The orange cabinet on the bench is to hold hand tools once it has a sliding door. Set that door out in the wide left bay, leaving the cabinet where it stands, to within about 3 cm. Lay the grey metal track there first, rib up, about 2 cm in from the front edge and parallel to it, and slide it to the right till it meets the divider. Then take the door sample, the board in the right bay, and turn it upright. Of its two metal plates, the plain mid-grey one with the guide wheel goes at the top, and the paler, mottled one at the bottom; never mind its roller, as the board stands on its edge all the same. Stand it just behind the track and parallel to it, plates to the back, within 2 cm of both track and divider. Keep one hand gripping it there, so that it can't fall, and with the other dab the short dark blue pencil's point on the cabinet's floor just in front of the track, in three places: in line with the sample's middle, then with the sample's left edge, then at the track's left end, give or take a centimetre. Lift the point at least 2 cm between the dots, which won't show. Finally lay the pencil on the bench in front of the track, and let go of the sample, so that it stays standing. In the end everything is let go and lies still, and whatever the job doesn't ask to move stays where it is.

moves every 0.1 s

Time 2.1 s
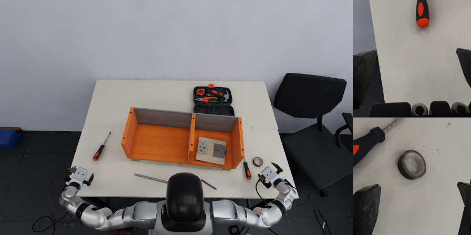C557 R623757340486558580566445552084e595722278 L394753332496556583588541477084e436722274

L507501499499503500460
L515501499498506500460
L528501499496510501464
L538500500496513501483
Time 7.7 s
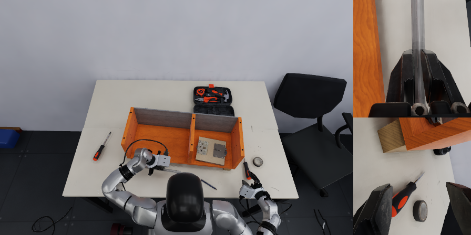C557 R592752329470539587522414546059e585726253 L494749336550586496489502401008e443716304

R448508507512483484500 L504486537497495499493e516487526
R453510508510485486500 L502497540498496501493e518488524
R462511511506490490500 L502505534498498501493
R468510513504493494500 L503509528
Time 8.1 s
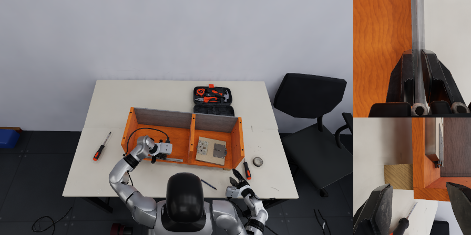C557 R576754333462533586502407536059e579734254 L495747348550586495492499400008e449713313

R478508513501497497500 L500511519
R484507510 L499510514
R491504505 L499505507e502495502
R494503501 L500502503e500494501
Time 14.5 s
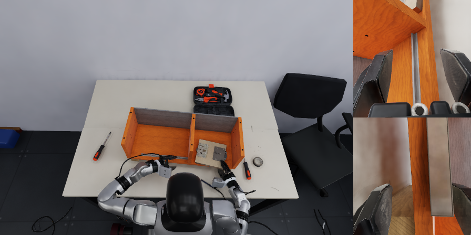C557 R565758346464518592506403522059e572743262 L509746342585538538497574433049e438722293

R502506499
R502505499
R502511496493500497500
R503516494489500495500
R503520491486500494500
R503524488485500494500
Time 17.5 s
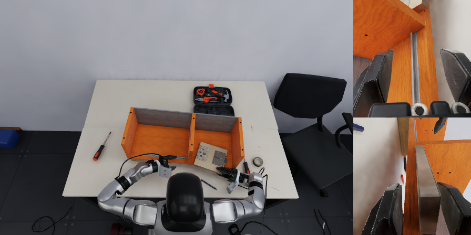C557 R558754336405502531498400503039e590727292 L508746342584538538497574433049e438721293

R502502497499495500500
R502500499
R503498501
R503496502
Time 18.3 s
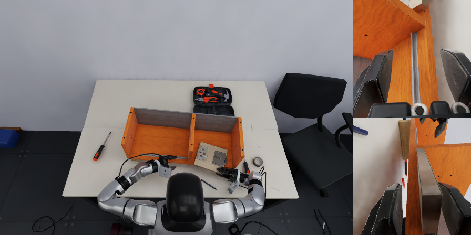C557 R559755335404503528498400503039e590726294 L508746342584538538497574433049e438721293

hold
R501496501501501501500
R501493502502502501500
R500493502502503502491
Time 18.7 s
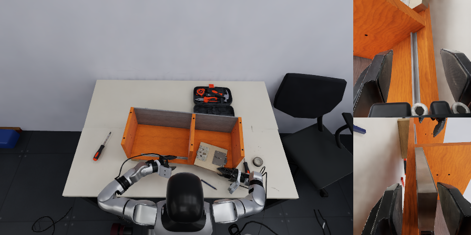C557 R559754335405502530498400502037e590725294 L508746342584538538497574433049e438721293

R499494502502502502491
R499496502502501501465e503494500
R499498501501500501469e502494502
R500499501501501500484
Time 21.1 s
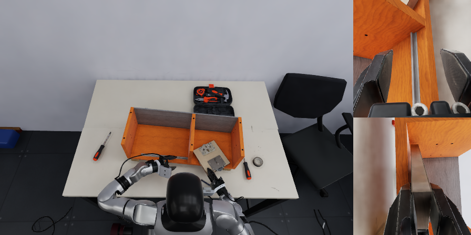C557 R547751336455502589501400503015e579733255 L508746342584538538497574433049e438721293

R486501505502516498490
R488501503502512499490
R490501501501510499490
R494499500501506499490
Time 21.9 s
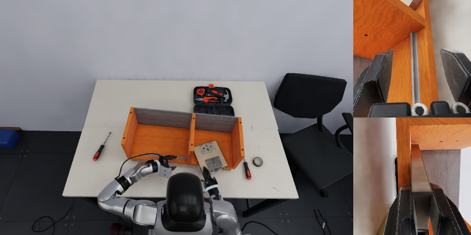C557 R543752338469501595500400501015e569738252 L508746342584538538497574433049e438721293

R498498498
R498498498
R498498499
R499498500
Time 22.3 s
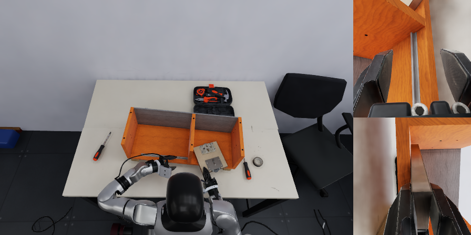C557 R543752338470501595500400501015e569738252 L508746342584538538497574433049e438721293

R499499500
hold
R499499500501500501526
R500499500501500501526
R500499500501500500521
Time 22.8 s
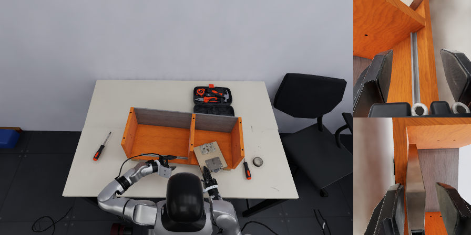C557 R543751338470500595501400500038e569738252 L508746342584538538497574433049e438721293

hold
hold
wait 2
R504501499500496500500
R507501497500491500500
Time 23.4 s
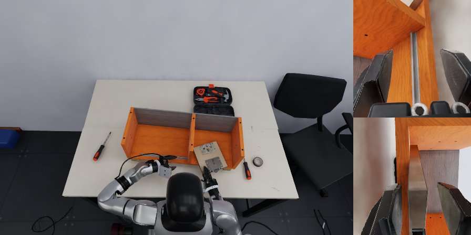C557 R543752337467501594499400500040e571737253 L508746342584538538497574433049e438721293

R515500495500485501500
R520498494500481502500
R529498492498476501500 L504501497504500500500
R535496490497473501500 L507503495508500500500
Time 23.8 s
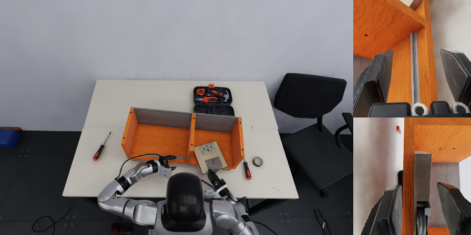C557 R550753334442504581496400502040e585729258 L509746342584537539497575434049e439722292

R543494487493474499500 L514505490516500500500
R548493485491478496500 L519506487522501500500
R546491486490482494500 L525508483528501500500
R542492488491485493500 L529509481533500500500
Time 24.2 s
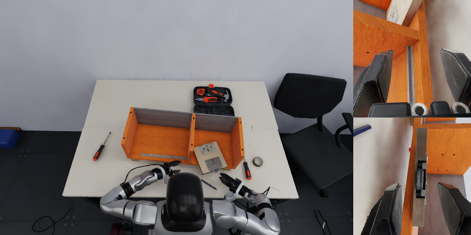C557 R564752328421517560487401511040e596716269 L515749337584526547498589455049e441729290

R535494490492488493500 L538509480534497500500
R531496491493490494500 L546509479534495501500
R524499492494493495500 L551507484529492501500
R520499495496496495500 L552507489524490502500
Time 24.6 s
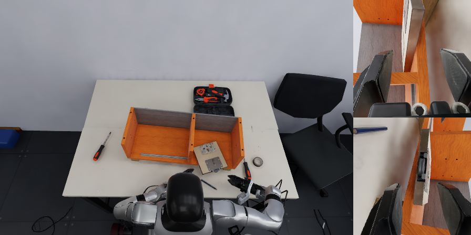C557 R572751325415525547480403515040e598711276 L530752332582508557500599486049e451742286

R514499498497499497500 L550504496515489502500e558533489
R509498501 L547504500508489502500e557523491
R506497503 L537505506504491503487
R505497504 L533501507503494502487
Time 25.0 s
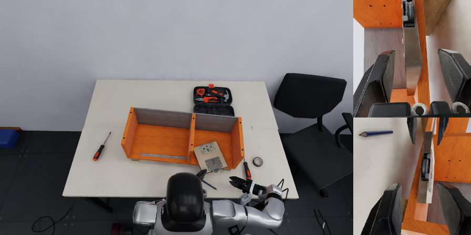C557 R574751323414528544478404518040e598710278 L547754334572503570498600498041e472752284

R505496505 L525499507502497501492
R505496505 L519498506
R503497504 L511497501
R502497503 L508495498
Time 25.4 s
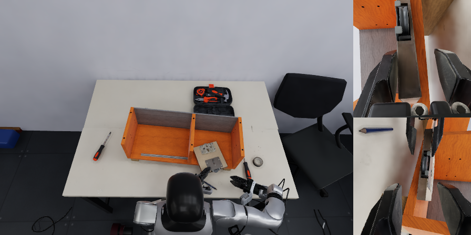C557 R575751324415528545477404518040e598710278 L551755338569504572496600499037e478752286

R501498502 L506494495
R501499501 L506494495
R500499501 L506494494
L506494494
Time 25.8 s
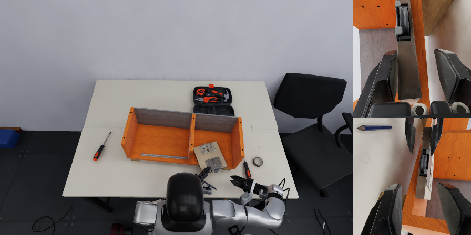C557 R575750324415528545478404517040e598710278 L551755338569504572497600498037e478752286

L506494495
L504495497
L502496498
L501498499
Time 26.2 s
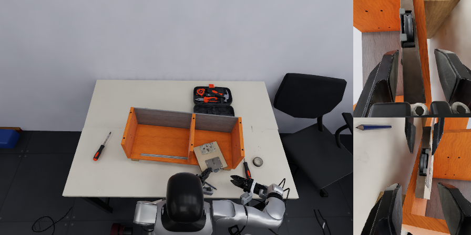C557 R575750324416528546477404517040e598710278 L552754337570503571498600499037e479752286

hold
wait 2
L502498503
L505496505
L505497506500499500500
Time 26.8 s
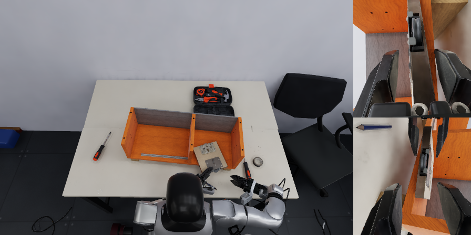C557 R575750324416528546477404517040e598710278 L553753337571501571499600500037e480752287

L503501506
L501502505499498501493
L499502504499499501493
L499503502
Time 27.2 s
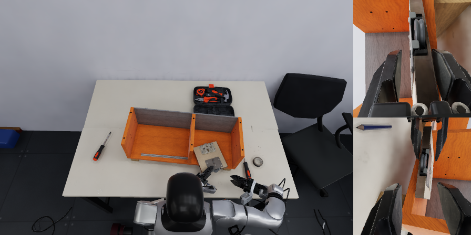C557 R575750324416528546477404517040e598710278 L555752338570501571499600500031e481752287

L499503502
L499503501
L499503501
L499502501500500500469
L499502501500500500469
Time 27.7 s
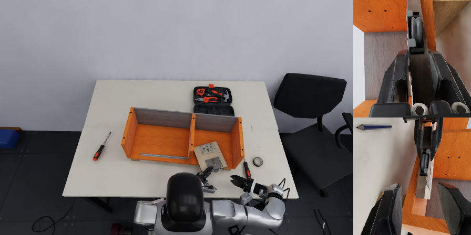C557 R575750324416528546477404517040e598710278 L554752339570501572499600499016e481752287

L500501500500500500484
L500501500500500500486
L500501500500500500486
L500501500500500500486
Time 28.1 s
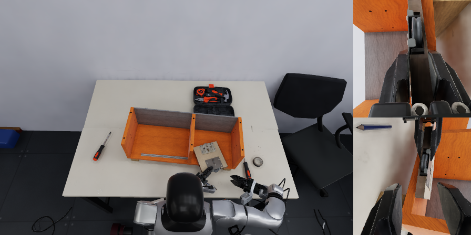C557 R575750324416528546477404517040e598710278 L554752339570501572499600500015e481752288

L500494500496502500490
L501487499493504500490
L503475497487508499490
L504467495483511499490
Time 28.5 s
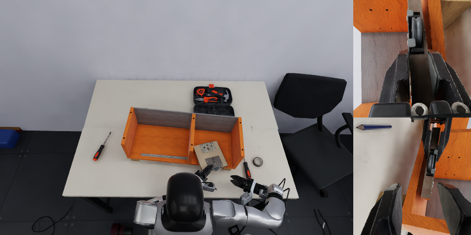C557 R575750324416528546477404517040e598710278 L554749339572510568497599489015e480751291

L503463491478517498490
L502462489474520497490
L499460490472521495490
L499462489470522495490
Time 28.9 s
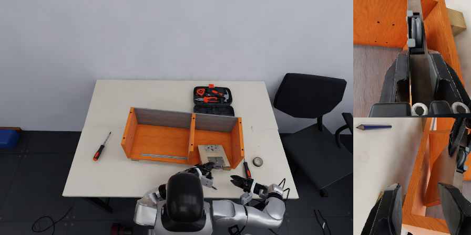C557 R575750324416528546477404517040e598710278 L554739337583526549493593463015e479748299

L498463488469521495490
L497464488468520496490
L495466488467515497490
L494469489466511499490
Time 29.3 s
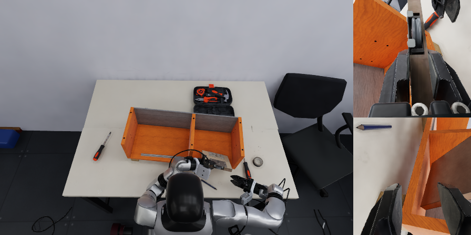C557 R575750324416528546477404517040e598710278 L553728332592538513481569430015e484741309

L493473488465505502490
L493478487465502504490
L491482489469499505490
L491484489473499504490e498477519
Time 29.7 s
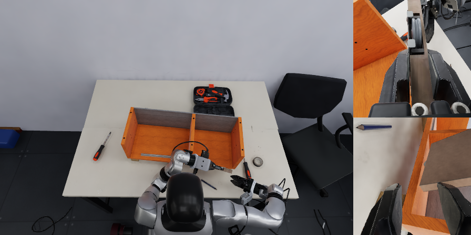C557 R575750324416528546477404517040e598709278 L551721328589544493476535410015e488734315

R499501499501497497490 L482486494478499504490e486480518
R497502498501494493490 L474489495481500503490
R493504497501488487494 L458490501485499501490
R491506496502484483500 L447489505490499500490
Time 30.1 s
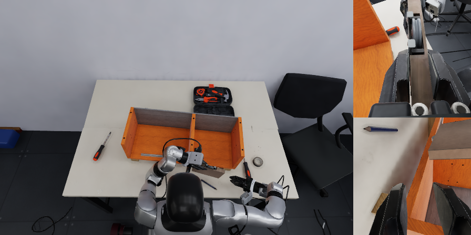C557 R574751324415536539467407514031e598707279 L539719327587547485476513404015e480729319

R488507495502480479500 L437490508493499500490
R487508494503477475500 L435490507493500499490
R486508494503475474500 L437489505494501498490
R486508495504474473500 L440487506495501497490
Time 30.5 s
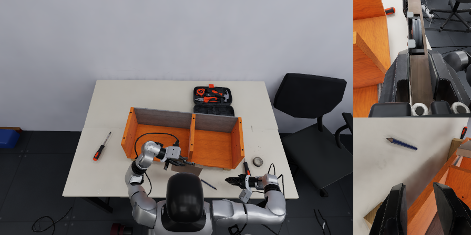C557 R569753322422560517439420499031e598702281 L516718330586548483479503402015e459725315

R486508495503474473500 L449487510496500496490
R487509493502475473500 L457487514497500496490
R487509491501475473500 L471488524498498496490
R488510489500476473500 L479491532499496496490
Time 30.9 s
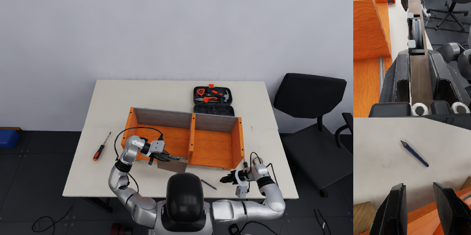C557 R565755322443582501421445472031e597701287 L501717336586548482481498402015e447717310

R486511490500475473500 L492491541501494496490
R486512489499475473500 L497492547501491497490
R485512491498475472500 L502493544501491498490
R484514491497476472500 L501495540501491499490
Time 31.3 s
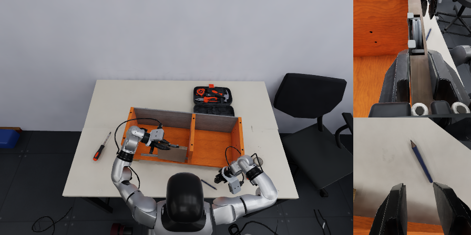C557 R559757323475597494420476445031e594704299 L501717350588547488488497401015e451712315

R483516490496477473500 L500495531502493498490
R484516491496478473500 L500492525503495498490
R487514493497481476500 L499491515503496498490
R490511495498483477500 L498489508503498498490
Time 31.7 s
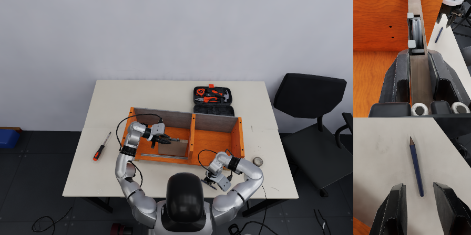C557 R552761322507599490434497425031e583703315 L502718357587548492493496400015e454709318

R493509498500487481500 L499489503503499497490
R494507500500489484500 L499487503503499496490e495488498
R496504502501492488500 L499486502503499496490e495487497
R496502503501493491500 L499486502503499496490
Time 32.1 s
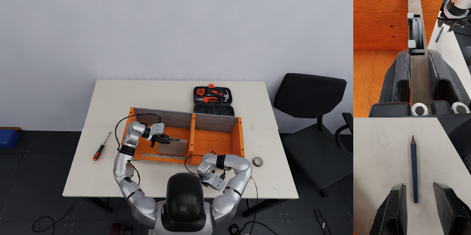C557 R550763321526596492445508417031e574703322 L501718357588548493494497400015e453707317

R498501502501496495500 L501491501502500497490
R499500502501498498500e493493504 L500492502
R499499502e496492502 L499494502
R499499503 L500496501
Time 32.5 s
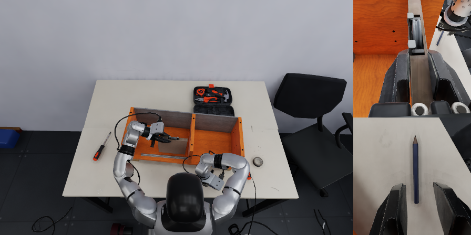C557 R550764322529596493447510416031e572702323 L501716357589546494494498400015e453707317

R499500502
R498499503
R498499503
hold
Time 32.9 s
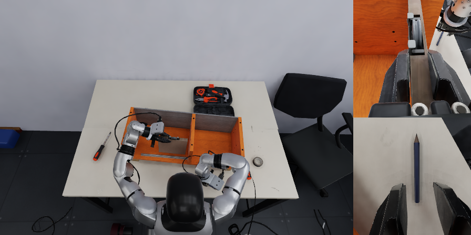C557 R549764322529596494448511415031e571702324 L502715357589546494494498400015e453706317

hold
hold
hold
R501505500500500500492 L502505500501500499490
R502510500500500500492 L504510499501500498490
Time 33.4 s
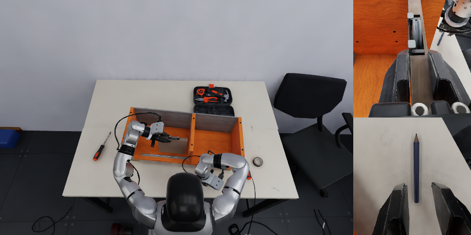C557 R549764322529595494448510415026e571702324 L502716358589545495494499400015e453707317

R503514500500501500495 L504512498
R502514502 L503510498501501498490
R502511502 L503507499
R501509502 L502507499
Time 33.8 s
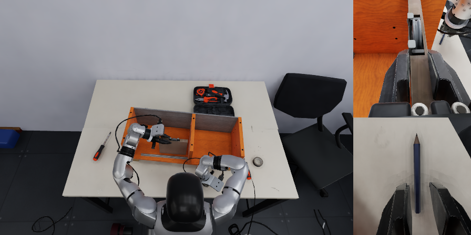C557 R550769322529595494447511416023e572706323 L502720358589544495495500400015e452709316

R500506502 L502507498e497499498
R500505501 L502508498e497498498
R500505500 L502509498
R500505499 L503507498
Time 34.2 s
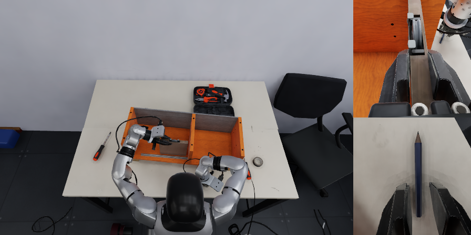C557 R550771322529596494447511416023e571708323 L503722357590544495494500400015e451709316

R500505500 L501504499
R500505500 L500504499
R500504500 L500504499
R500503499 L500503499
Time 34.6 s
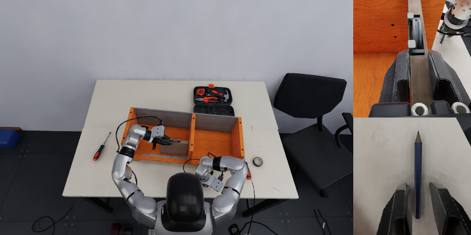C557 R550771322529596494449510415023e571708323 L503722357590544495494501400015e451709316

R500503499 L500503499
R500503499 L500504499
R500503499 L500503499
R500503499 L500503499
R500503499 L500503499
R500503499 L500503499
R500503499 L500503500
R500503499 L500503500
R500503499 L500503500
R500503499 L500503500
R499502499498501503500 L500502500
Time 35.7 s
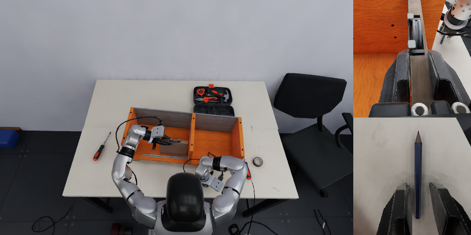C557 R550771322529596494449510415023e572708323 L503722357590543495494502400015e451709316

R499502500496500506500 L500503500
R498502500495500508493 L500503500
R497503500495500508493 L500502500
R498502502498500505493 L500502500
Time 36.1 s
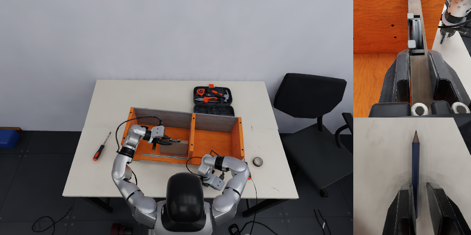C557 R550772321521597488449500414016e573710322 L503722357590543495494502400015e451709316

R499502503 L501503500
R499502502501502501486 L500503500
R499502502501502500487e499497501 L500502500
R501502504502501499495e499497501 L500502500
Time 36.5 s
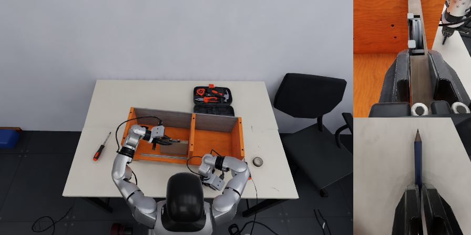C557 R549772321519597486449498414006e574710322 L503722357590543495494502400015e451709316

R501502503502501499495 L500502500
R502502501501501499495 L500503500
R502502502 L500503500
R502502502 L501502500
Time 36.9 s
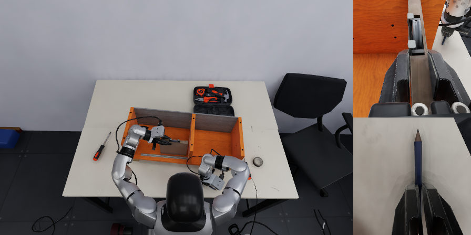C557 R549772322519597487449498414006e573709322 L503722357590543495494502400015e451709316

R502501502 L501502500
R501499501 L500502500
R501492499 L500503500
R501485497 L500503500
R496478494501500502495 L500502500
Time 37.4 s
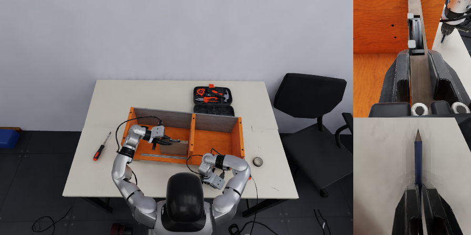C557 R549768323520598490448502415006e574706322 L503722357590543495494502400015e451709316

R492477495503500504495 L500503500
R484478499509500508495 L500503500
R477481503513500511495 L501502500
R467479507518499515495 L500503500
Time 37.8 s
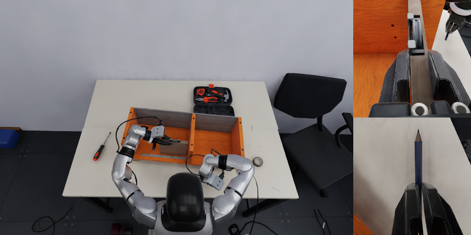C557 R544761323510599502448507415006e576701321 L503722357590543495494502400015e451709316

R462476511522499518495 L500503500
R459473514525499519495 L500502500
R459472517526500520495 L501502500
R457471518526500520495 L500503500
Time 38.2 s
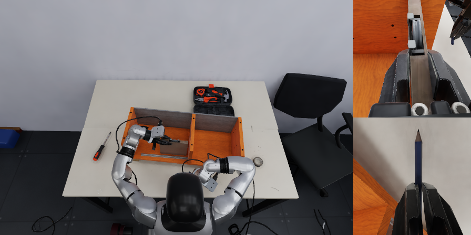C557 R530752327488595529447519417006e576699321 L503722357590543495494502400015e451709316

R456470519526500520495 L500503500
R454469519525500519495 L500503499
R455469520525500519495 L500502500
R457469521524501518495 L501502500
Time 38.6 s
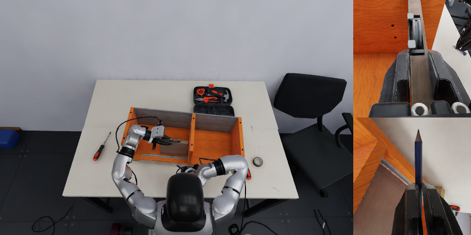C557 R514743333467578553444529423006e569702325 L503722357590543495494502400015e451709316

R460470520523501517495 L500503500
R467476522520502515495e480503507 L500503500
R472481524519502514495e484503504 L500502500
R480491524516502511495 L500502500
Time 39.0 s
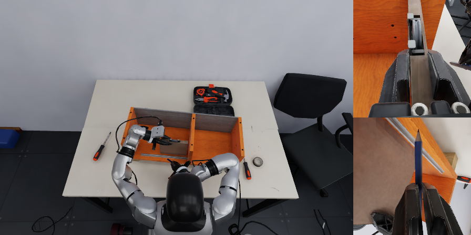C557 R503736338456559568439535429006e562703327 L503722357590543495494502400015e451709316

R484498523513501510495 L500502500
R490501521510501507495 L500503500
R492500517508500506495 L500503500
R494498510505500504495 L500502500
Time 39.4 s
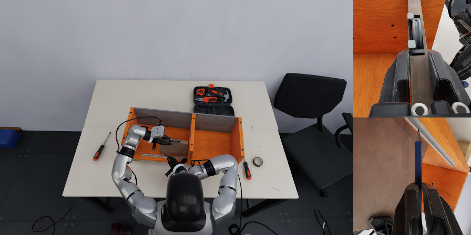C557 R498737345452547574435538434006e561708327 L503722357590543495494502400015e451709316

R497497505503500503495 L500502500
R498497502 L500503500
R499497502 L500503500
R500498502 L500502500
